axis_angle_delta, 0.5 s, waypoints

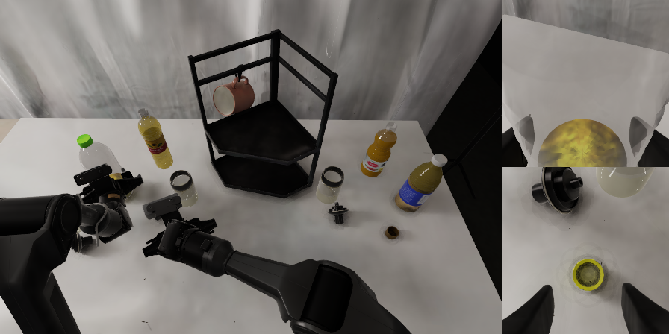R 292 202 68, 43 24 -87, 48 -88 -1, 52. L 450 435 83, 82 47 -33, 50 -87 0, 75. Camera 2 1 717, 62 5 -79, 5 -100 -3

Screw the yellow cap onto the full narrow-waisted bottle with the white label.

right position: 1.7 0.9 -5.1; rotation: -0.03 0.93 0.36 0.3; gripper: 5.2
left position: 0.2 -0.3 0.0; rotation: 0.09 -0.07 -0.99 0.6; gripper: 3.4
